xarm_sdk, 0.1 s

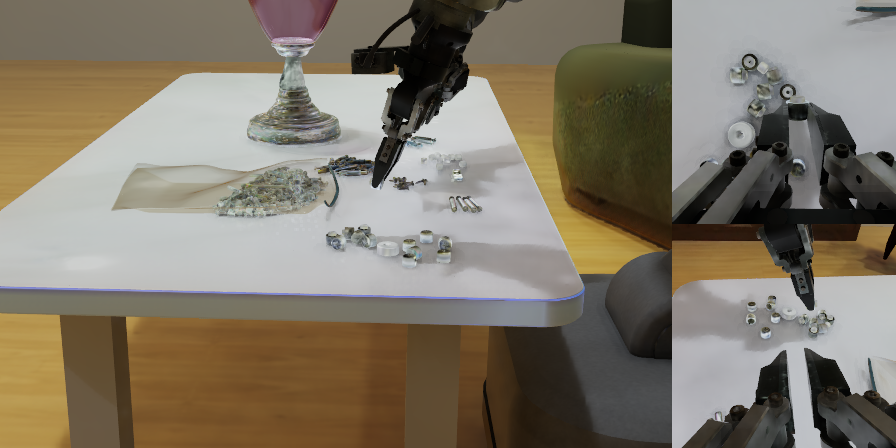R 262 88 115, 16 89 -43, 98 -10 16, 13. L 311 218 70, 35 -2 -94, -25 -96 -7, 14. Camera 286 1347 365, 6 -95 -30, -100 -7 0
right.set_servo_cartesian([262.3, 88.1, 115.3, 159.4, -62.9, 102.8])
right.set_gripper_position(128)
left.set_servo_cartesian([311.4, 217.8, 70.2, -175.7, -20.3, -16.2])
left.set_gripper_position(133)

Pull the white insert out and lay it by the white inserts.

right.set_servo_cartesian([262.5, 88.0, 115.3, 159.6, -62.8, 102.6])
right.set_gripper_position(120)
left.set_servo_cartesian([299.9, 205.5, 74.6, -174.6, -22.6, -33.0])
left.set_gripper_position(0)
